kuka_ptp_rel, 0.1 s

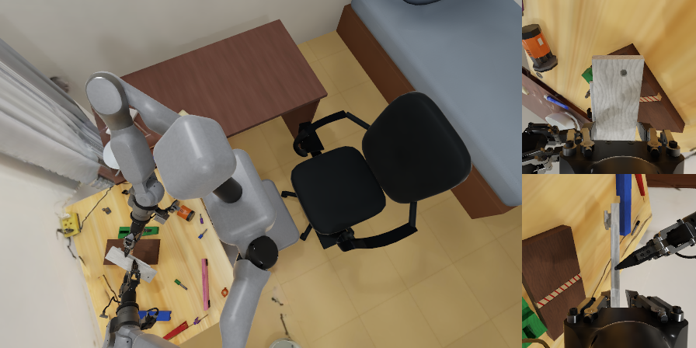R joints -102 -58 58 136 29 -34 12, 462 -22 145, 70 44 -56, 30 53 79, 21. L joints 121 48 -67 -93 70 -17 -44, 477 28 116, -1 -81 -59, 81 34 -48, 59. Camera -7 210 1188, -13 -28 -95, -90 43 0

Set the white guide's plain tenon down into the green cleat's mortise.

R: PTP_REL {A1 2.31, A2 1.11, A3 -1.02, A4 1.48, A5 -0.22, A6 0.50, A7 -0.67}
R: GRIP(19.7)
L: PTP_REL {A1 1.01, A2 4.00, A3 -0.70, A4 4.01, A5 3.63, A6 1.53, A7 -2.98}
L: GRIP(18.1)
